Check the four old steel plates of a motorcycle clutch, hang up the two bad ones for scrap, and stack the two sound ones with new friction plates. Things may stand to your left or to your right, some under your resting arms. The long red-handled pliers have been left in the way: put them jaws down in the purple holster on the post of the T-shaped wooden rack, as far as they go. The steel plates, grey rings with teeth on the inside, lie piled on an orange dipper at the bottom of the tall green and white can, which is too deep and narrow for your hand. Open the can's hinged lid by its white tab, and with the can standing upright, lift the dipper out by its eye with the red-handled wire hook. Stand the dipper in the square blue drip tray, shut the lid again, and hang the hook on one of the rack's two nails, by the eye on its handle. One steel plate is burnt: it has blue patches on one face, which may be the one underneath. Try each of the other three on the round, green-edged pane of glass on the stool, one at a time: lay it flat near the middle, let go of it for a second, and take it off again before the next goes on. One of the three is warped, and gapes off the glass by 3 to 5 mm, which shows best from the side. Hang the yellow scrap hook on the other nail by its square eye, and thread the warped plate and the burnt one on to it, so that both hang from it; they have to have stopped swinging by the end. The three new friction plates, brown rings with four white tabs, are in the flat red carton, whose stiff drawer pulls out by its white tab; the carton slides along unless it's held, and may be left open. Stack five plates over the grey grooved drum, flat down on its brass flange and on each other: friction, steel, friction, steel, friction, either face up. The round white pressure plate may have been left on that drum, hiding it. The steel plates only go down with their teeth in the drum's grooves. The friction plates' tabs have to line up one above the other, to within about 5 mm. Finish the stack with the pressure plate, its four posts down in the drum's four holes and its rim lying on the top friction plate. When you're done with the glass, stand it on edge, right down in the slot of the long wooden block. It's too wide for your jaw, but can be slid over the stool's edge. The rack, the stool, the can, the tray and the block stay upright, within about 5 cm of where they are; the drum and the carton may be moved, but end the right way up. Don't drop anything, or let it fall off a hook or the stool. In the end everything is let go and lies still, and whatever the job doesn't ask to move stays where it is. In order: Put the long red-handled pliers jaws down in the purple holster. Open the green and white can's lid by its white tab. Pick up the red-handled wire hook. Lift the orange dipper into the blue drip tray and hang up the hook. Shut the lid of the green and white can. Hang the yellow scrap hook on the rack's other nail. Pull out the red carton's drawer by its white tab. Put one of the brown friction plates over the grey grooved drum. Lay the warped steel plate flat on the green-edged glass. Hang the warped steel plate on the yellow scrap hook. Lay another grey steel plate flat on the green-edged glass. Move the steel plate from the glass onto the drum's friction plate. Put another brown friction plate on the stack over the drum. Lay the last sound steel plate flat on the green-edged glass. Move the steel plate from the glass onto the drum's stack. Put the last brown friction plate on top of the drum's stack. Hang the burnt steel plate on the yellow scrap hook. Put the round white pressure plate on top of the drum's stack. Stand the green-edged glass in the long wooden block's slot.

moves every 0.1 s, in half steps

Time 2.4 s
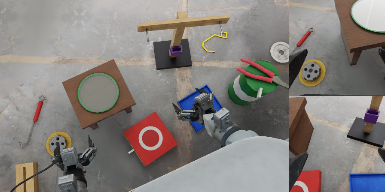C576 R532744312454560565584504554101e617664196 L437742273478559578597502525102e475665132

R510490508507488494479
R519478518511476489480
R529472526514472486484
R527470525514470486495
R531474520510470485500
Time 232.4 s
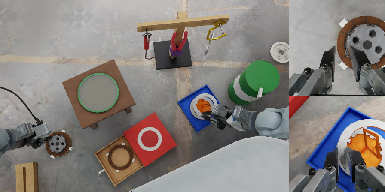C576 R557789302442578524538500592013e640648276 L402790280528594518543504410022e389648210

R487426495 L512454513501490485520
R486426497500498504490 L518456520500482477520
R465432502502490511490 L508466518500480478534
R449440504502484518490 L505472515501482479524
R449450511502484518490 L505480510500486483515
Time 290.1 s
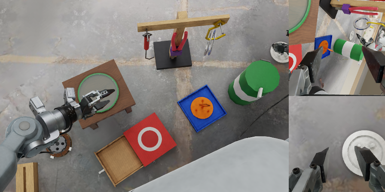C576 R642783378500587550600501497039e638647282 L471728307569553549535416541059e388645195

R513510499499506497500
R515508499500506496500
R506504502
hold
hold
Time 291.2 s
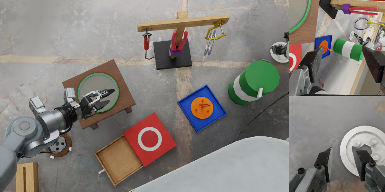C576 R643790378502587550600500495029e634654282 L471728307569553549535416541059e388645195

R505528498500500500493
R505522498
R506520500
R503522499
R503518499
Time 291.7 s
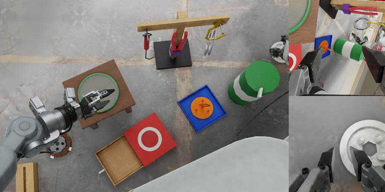C576 R643795378502587549600501495025e630660283 L471728307569553549535416541059e388645195

R504516500
R503516499
R503516499
R503514499
R503508499
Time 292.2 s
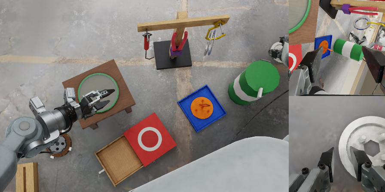C576 R643799378502587549600501494025e626663284 L471728307569553549535416541059e388645195

hold
hold
hold
hold
R500500500500500500475
R500500500500500500475
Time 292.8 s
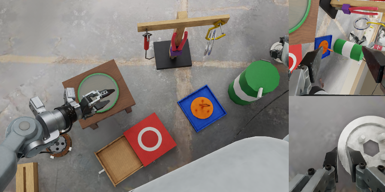C576 R644799378502587550600500495013e626663284 L471728307569553549535416541059e388645195

R500500500500500500485
R500500500500500500488
R500500500500500500488
R500500500500500500488
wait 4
R500478500 L519504484500500489500
R500454500 L536506467501500479500
R496438500 L544518452500500477500
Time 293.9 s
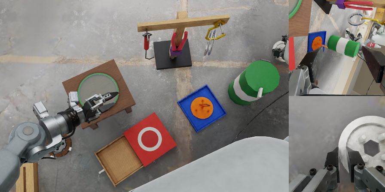C576 R645793378503587549600500494012e631658283 L476727303574545550527412539059e389646194

R483436500499498504490 L544518452500500477500
R462438492496498509490 L526512471499500487500
R460434493496500511490 L507510488
R460442493496500511490
R457442495495500513490
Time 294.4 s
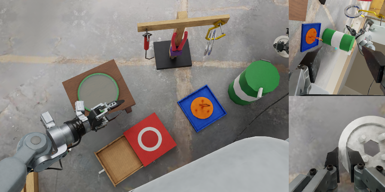C576 R637778376497589546599508493012e640643281 L480729298577539550520410539059e390648192

R457440490493500512490
R458436493495500513490
R469458497497498507490e514468492
R468460494496498509490 Le495490509
R460448492495500513490 Le494488511
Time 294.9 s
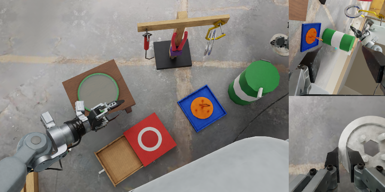C576 R629766374488590542598517492012e644632280 L480729298578539550520410539059e389648193

R459434495495500513490
R471456498497500507490
R471460493495498507490
R463450490494500511490
R459432495495500513490
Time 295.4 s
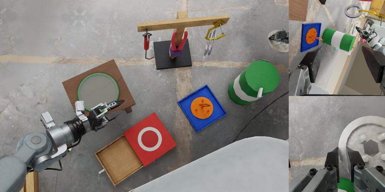C576 R621753372480590538596526490012e645619281 L480729298577539550520410539059e389647194

R469458497497498507490
R471460493495498507490
R461448490493500512490
R459432495495500513490 Le495490509
R472458496497500507490 Le494490511
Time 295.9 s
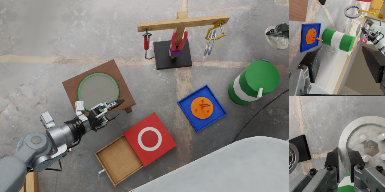C576 R613741371472590534593534488012e645608282 L480729298577539550520410539059e389646195

R470460495497500507490
R460448492496500511490
R457434495495500513490
R472458496495500509490
R471460491496498509490e488460508
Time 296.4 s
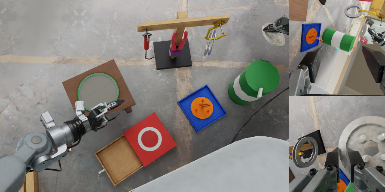C576 R606731369465589531590541486012e644600282 L480729298577539550520410539059e388646195

R461448490495500513490e484446509
R457438490495500513490
R452446480494500515490
R449452470493500519490
R456462470494498517490 Le496492509
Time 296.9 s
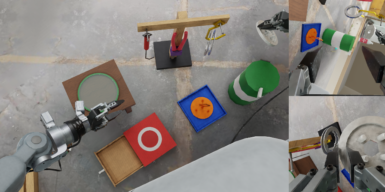C576 R595717365453584527583552482012e640588282 L480729298577539550520410539059e388646195

R456468464496500518490e483464504 Le496490509
R450470458494500521490e483464506
R457482454493500519490
R459492450495500519490
R455496444495500524490
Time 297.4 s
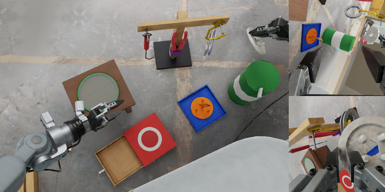C576 R584711356439576524573565480012e638582283 L480729298577539550520410539059e388644196

R453496442495500524490
R453498442495502524490e497502507
R452498441495500526490e499508508
R454504436493500525490
R453504437495502524490
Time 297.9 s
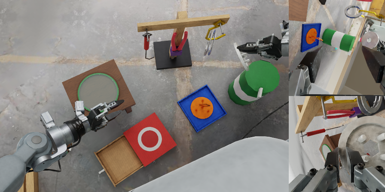C576 R573710342424561522557579477012e639584283 L480729298577539550520410539059e388644196

R449502438495502526490
R450502440493500525490 Le496492509
R446504445493500523490 Le496490509
R442504450495502524490
R441502452495502524490
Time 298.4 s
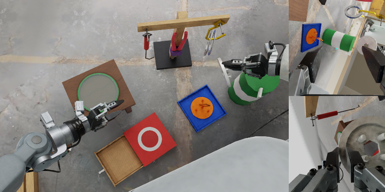C576 R558711328412542521536589473012e642595283 L480729298577539550520410539059e387643198

R439504458493502523490
R435506463493502523490
R434504465493502523490
R433504473494502521490
R429504480495502519490
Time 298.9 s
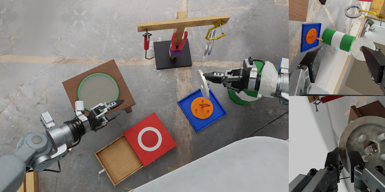C576 R542713319406526521518593467012e645611282 L480729298577539550520410539059e387643198

R425504483495502519490
R452498492497500514490
R453500493497502514490
R442504495496502516490
R426506487493502519490 Le496492509
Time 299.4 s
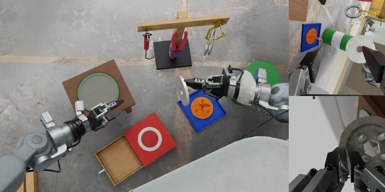C576 R527715315403514521505592462012e645628279 L480729298577539550520410539059e387643198

R454502498498502512490 Le496492509
R455500496498502512490e493558478
R441504493496502516490e487576472
R432504487493504519490
R457504495496502511490
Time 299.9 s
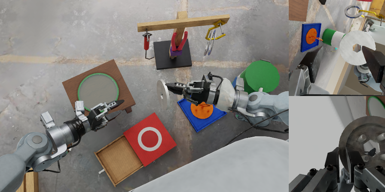C576 R514716313403503523493591459012e642645274 L480729298577539550520410539059e387642199

R465502497498502510490
R465504496498502510490
R464502493496502509490
R474502496497500507490
R477500498500500506490
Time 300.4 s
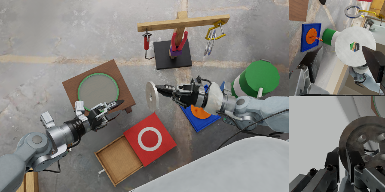C576 R505717311403496524486589457012e638655272 L480729298577539550520410539059e387642199

R484500498500500504490
R485500499499502504490
R485500499499502504490
R484498498498500506490
R485498499 Le496492509
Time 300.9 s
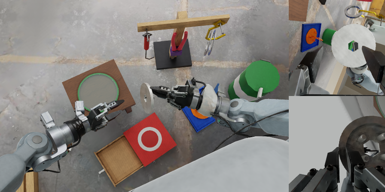C576 R501718310403493524483588456012e636659271 L480729298577539550520410539059e387642199

R491498501 Le496492509
hold
hold
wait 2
L524510505498498499492
L547518507497498497492
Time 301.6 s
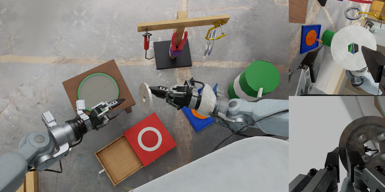C576 R501718310403493524482588456012e635660271 L483730300577539551519410540056e387643201

L541514498497500497494
L533514497
L533514502496498499500
L540512500
L527510497
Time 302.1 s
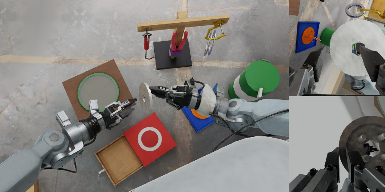C576 R501718310403493524482588456012e635660271 L491733301577539551517411542052e389648206

L520508499
L517508500
L517508500
L515508499
L515508499
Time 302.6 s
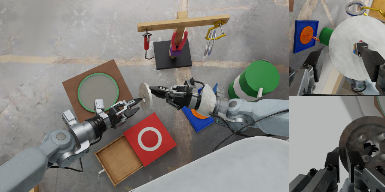C576 R501718310403493524482588456012e635660271 L495734302577538551517411542052e390650208

L515508499498500499500
L513508499e507514498
L507506498e505512493
hold
hold
